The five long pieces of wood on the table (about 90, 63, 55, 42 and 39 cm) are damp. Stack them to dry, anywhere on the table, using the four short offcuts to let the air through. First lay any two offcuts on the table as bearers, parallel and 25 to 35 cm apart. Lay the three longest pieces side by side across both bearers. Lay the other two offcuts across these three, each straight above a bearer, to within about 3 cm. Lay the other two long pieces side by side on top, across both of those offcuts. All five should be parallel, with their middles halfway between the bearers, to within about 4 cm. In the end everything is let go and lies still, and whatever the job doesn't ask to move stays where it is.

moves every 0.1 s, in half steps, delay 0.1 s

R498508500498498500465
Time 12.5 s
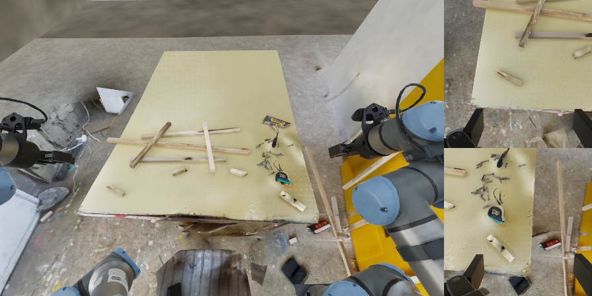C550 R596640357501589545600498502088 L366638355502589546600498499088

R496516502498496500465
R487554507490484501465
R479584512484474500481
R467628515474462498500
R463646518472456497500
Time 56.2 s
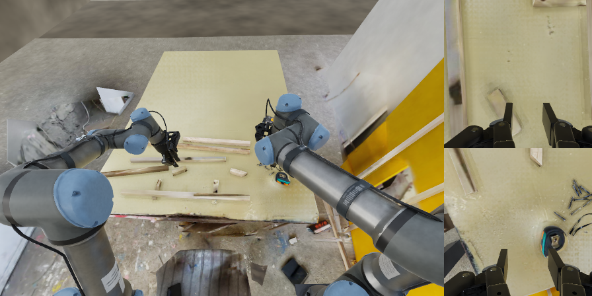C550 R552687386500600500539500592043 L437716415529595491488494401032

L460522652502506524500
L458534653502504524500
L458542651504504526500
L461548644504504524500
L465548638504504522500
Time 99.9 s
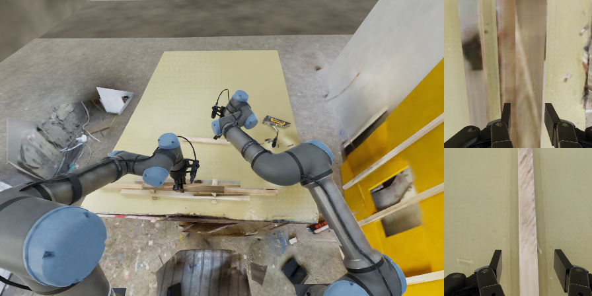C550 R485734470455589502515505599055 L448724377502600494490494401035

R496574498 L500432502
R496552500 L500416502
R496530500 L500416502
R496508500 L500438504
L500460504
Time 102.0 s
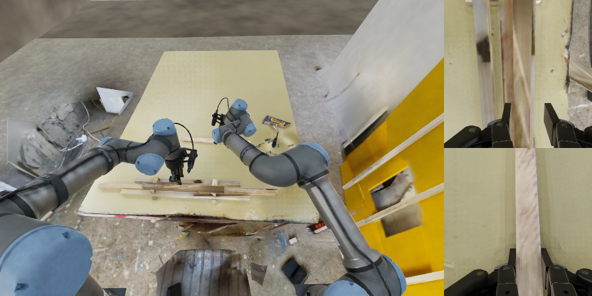C550 R485745470455589502515505599025 L448706378502600494490494401035

R500496500500500500476
R500496500500500500476
R500496500
R500496500
R500496500
R500496500
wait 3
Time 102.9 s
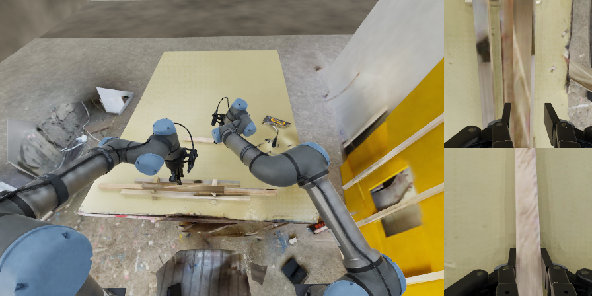C550 R485744470455589502515505599025 L448706378502600494490494401035

R500490500 L496490498500498498500
R500482500 L490482497500494498500
R498446500 L463442489501478494500
R498414502 L438410482503462490500
R491390487 L403380471506442483500
R485392471 L386378467508432481500
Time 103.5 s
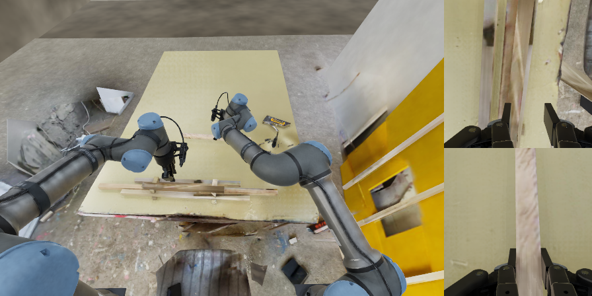C550 R485731470455589502515505599025 L438692375509600497510496401035

R469418431 L376400464510426481500
R457442404500498500490 L380428465510428483500
R444464375 L405464471509444487500
R437468369500496500490 L428480479507458491500
R437474361 L465496489504478496500
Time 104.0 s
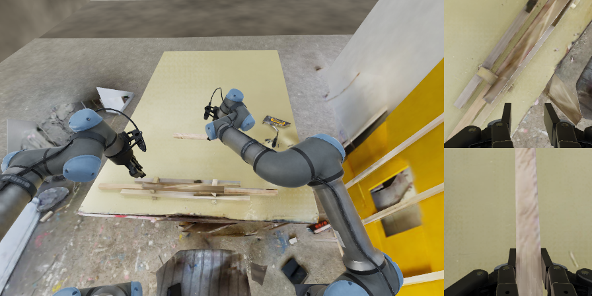C550 R474717448455589501513505599025 L414676368519598512556500417035

R437474363 L484500496502488498500
R437478361500498498490
R437482363
R437490361
R437494363500498500490
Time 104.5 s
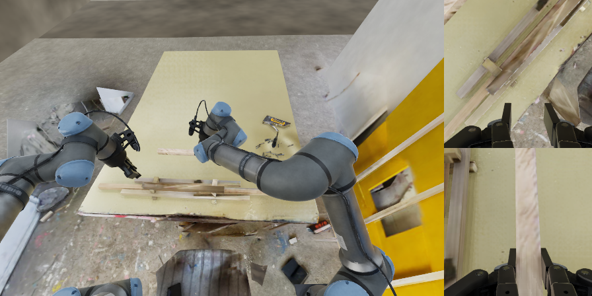C550 R460712416455590500512505599025 L412675368519597514560500420035

R439500369
R442502377500496500490
R457504408
R470506435
R487506471
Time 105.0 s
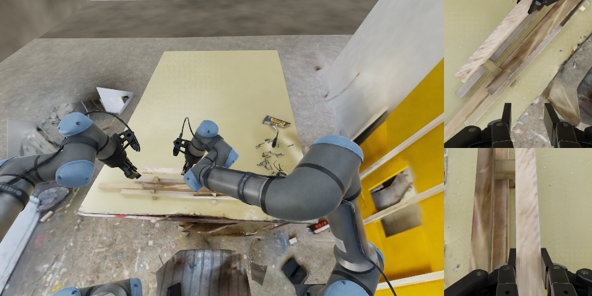C550 R448713391455590499510505599025 L412675368519597514560500420035

R495506486
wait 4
R500504498500500498490
R500508496499500494490
R500522496
R498534498
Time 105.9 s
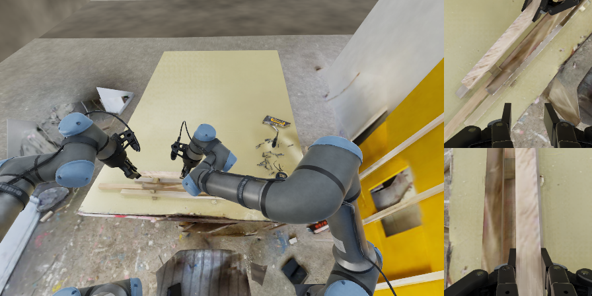C550 R448714389458591499510505599025 L412676368519597514560500420035

R500546500
R500548500
R500534500
R500522500
R502510500
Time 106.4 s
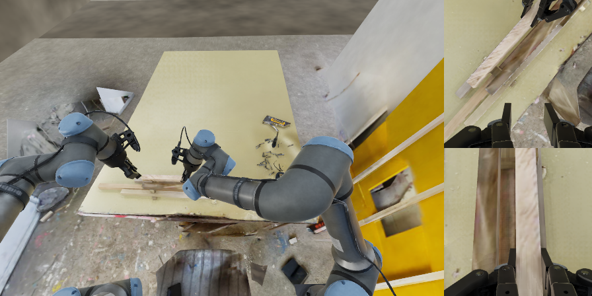C550 R447722389457591499510505599025 L412676368519597514560500420035

R502508500
R502504500
hold
hold
R500504500500500500514
R500504500500500500511
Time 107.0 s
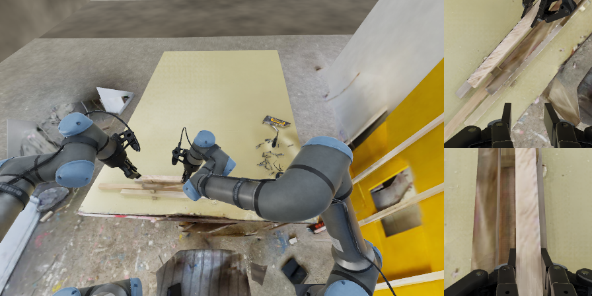C550 R448722389458591499510505599025 L412676368519597514560500420035

R500494500500500500511
R500482500500500500506
R500444500
R498408502
R509382491
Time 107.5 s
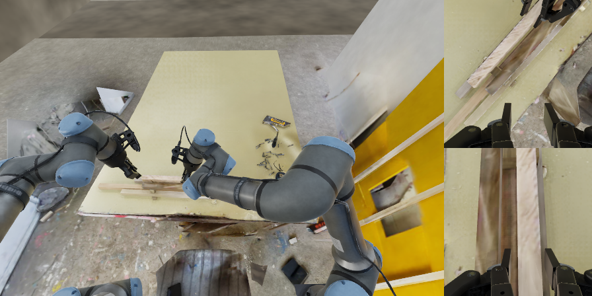C550 R448715389458591499510506599036 L412676368519597514560500420035

R522378480
R550394453
R568416433
R583436418
R583442418
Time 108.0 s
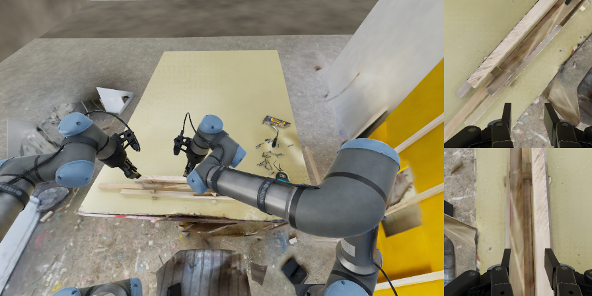C550 R459694378458591499510505599036 L412676368519597514560500420035

R566456435
R546468453
R520482478
R509492489
R500496498
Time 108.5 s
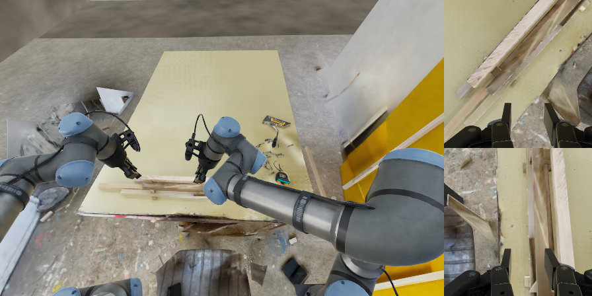C550 R469688368458591499510505599036 L412676368519597514560500420035

hold
hold
hold
hold
hold
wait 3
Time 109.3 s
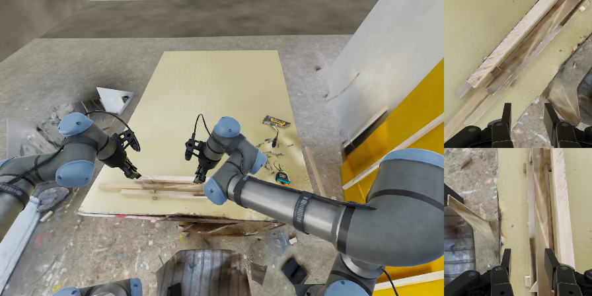C550 R469688368458591499510505599036 L412676368519597514560500420035

hold
hold
hold
hold
hold
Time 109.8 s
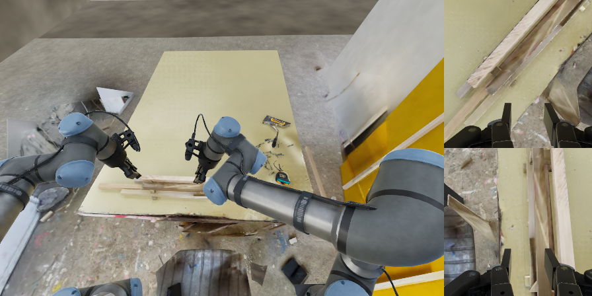C550 R469688368458591499510505599036 L412676368519597514560500420035

hold
hold
hold
hold
hold
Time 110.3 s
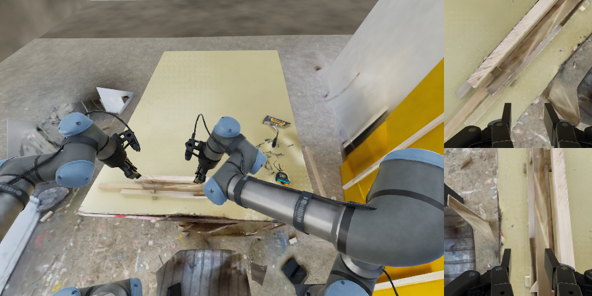C550 R469688368458591499510505599036 L412676368519597514560500420035

done
